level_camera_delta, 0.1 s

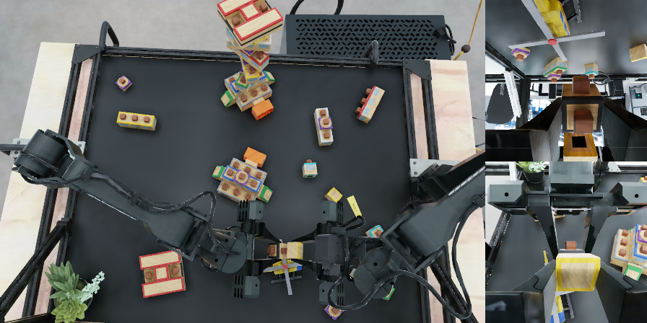R 108 774 41, -82 57 6, 7 0 100, 31. L 69 818 43, 82 57 -5, 6 0 100, 31. Camera 959, 0 96 28, 100 0 0

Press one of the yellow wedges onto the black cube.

R497504500501500500469 L500500500500500500469
